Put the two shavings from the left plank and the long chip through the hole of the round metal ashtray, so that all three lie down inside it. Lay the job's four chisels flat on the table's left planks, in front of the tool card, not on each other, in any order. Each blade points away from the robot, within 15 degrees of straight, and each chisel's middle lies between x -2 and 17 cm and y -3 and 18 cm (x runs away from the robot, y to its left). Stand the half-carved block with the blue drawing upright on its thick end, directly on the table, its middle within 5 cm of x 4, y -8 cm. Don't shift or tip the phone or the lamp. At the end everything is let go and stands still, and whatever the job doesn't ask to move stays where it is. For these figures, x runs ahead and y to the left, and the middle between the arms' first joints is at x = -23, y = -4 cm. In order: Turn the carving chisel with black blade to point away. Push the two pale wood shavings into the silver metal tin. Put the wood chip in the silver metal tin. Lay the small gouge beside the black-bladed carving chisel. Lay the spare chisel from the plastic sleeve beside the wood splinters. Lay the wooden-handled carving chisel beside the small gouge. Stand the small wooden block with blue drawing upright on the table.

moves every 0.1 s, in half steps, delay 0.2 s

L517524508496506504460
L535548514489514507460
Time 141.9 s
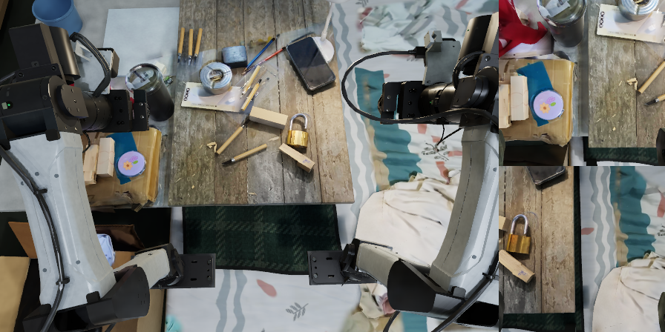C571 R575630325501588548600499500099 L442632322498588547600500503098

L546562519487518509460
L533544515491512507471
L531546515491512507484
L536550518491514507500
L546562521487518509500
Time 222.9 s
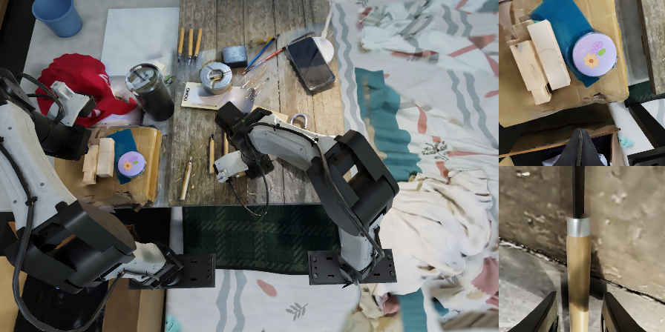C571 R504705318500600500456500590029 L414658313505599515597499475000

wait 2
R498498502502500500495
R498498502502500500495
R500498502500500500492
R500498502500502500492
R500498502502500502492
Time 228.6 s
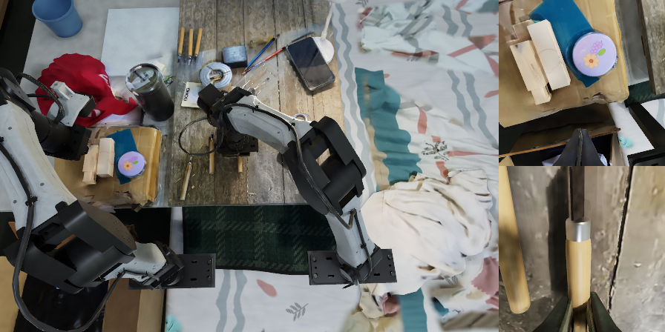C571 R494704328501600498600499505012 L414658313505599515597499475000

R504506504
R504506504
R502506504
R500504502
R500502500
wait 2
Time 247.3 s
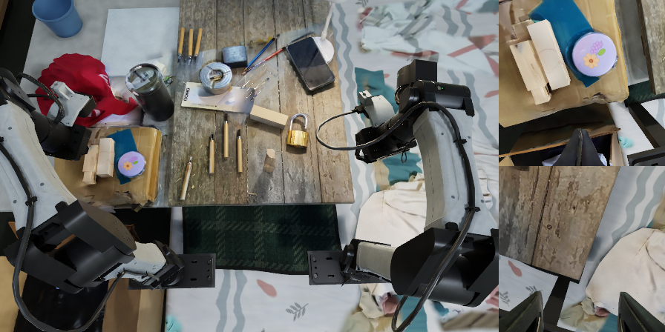C571 R569669315490599506595507531049 L414658313505599515597499475000

R511488513503502490500
R507488515505500492500
R505488515505500494500
R505488515505498494500
R505488515505498494500
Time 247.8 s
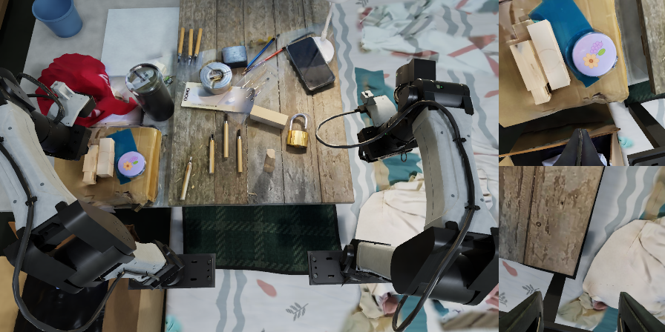C571 R570669315495600505596503527049 L414658313505599515597499475000

R503490512
R501494506
R502498504
hold
hold
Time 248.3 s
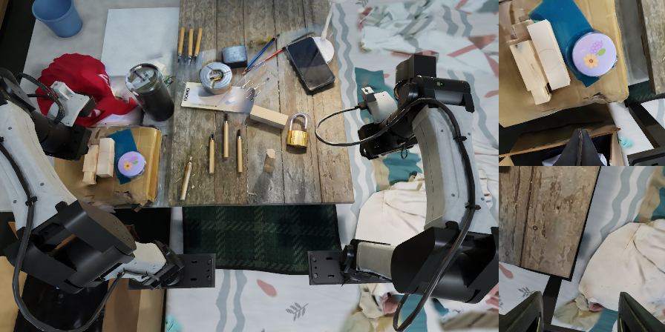C571 R571667317497600507596501528049 L414658313505599515597499475000

hold
hold
hold
hold
hold
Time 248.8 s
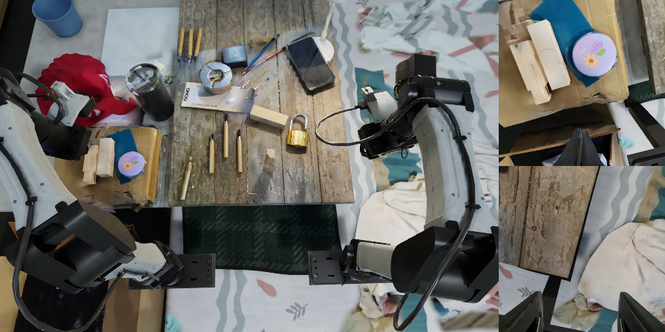C571 R571667317498600507596500528049 L414658313505599515597499475000

hold
hold
hold
hold
hold
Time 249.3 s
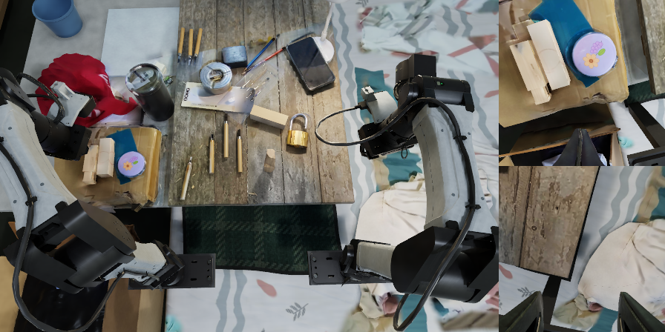C571 R571667317498600507596500528049 L414658313505599515597499475000

hold
hold
hold
hold
hold
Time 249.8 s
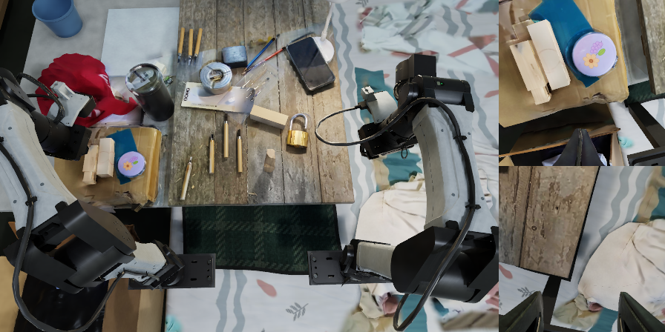C571 R571667317498600507596500528049 L414658313505599515597499475000

done
